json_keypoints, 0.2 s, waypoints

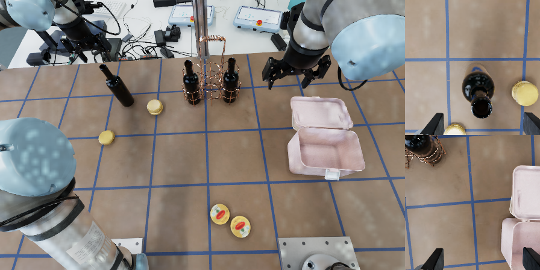R 525 -236 345, 6 -5 -100, -6 -100 5, 88. L 742 399 275, 0 0 -100, 1 -100 0, 88. Camera 183 -16 789, 41 4 -91, -2 -100 -5
{"right": {"points": [518.1, -229.8, 465.0, 528.4, -182.3, 342.7, 521.6, -290.2, 348.1]}, "left": {"points": [742.4, 399.0, 394.9, 742.5, 345.0, 274.9, 741.4, 453.1, 275.0]}}

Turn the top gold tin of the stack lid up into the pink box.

{"left": {"points": [730.2, 339.8, 393.1, 730.2, 285.9, 273.1, 729.1, 393.9, 273.2]}}
